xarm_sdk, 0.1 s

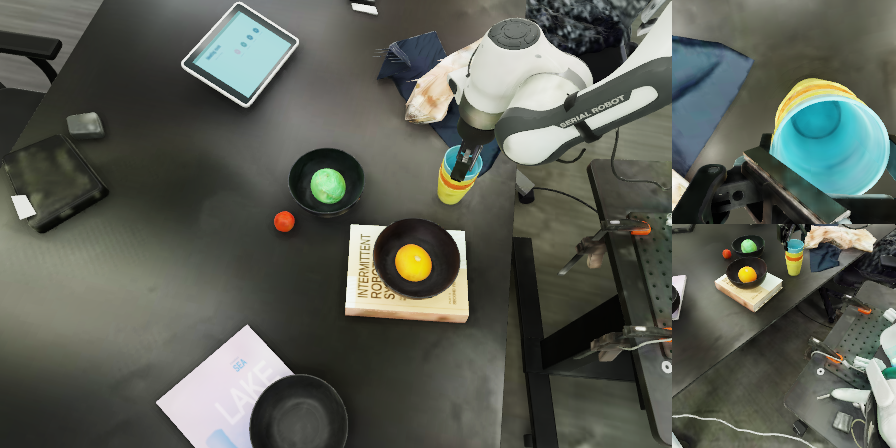R 527 -179 129, 0 -1 -100, 34 94 -1, 80. Camera 749 396 976, 3 -44 -90, -100 -7 0
arm.set_servo_cartesian([526.9, -179.5, 129.1, -179.3, 0.1, 160.3])
arm.set_gripper_position(763)

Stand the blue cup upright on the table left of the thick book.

arm.set_servo_cartesian([525.6, -177.9, 138.0, -180.0, -0.1, 161.3])
arm.set_gripper_position(378)
